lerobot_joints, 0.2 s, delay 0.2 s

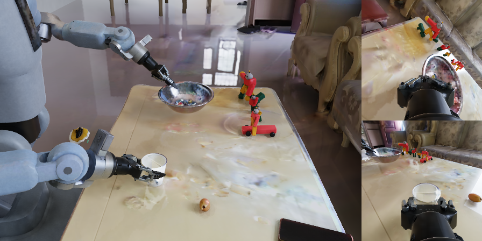R joints -82 63 27 116 12 -26 -22, 429 -137 45, 71 49 -50, 56 -83 0, 68. L joints 63 -28 -22 -105 -117 23 -32, 538 357 98, 71 -20 -67, 32 -76 57, 5. Camera 412 -946 656, 10 87 -48, 99 -11 0
{"right_j1.pos": -82.5, "right_j2.pos": 63.4, "right_j3.pos": 26.7, "right_j4.pos": 115.9, "right_j5.pos": 11.9, "right_j6.pos": -26.1, "right_j7.pos": -22.0, "right_grip.pos": 66, "left_j1.pos": 62.9, "left_j2.pos": -28.4, "left_j3.pos": -22.4, "left_j4.pos": -104.5, "left_j5.pos": -116.7, "left_j6.pos": 22.6, "left_j7.pos": -31.7, "left_grip.pos": 5}

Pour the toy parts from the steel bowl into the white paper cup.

{"right_j1.pos": -82.5, "right_j2.pos": 63.4, "right_j3.pos": 26.7, "right_j4.pos": 115.9, "right_j5.pos": 11.9, "right_j6.pos": -26.1, "right_j7.pos": -22.0, "right_grip.pos": 64, "left_j1.pos": 55.1, "left_j2.pos": -32.7, "left_j3.pos": -13.5, "left_j4.pos": -115.5, "left_j5.pos": -104.2, "left_j6.pos": 19.3, "left_j7.pos": -38.6, "left_grip.pos": 0}
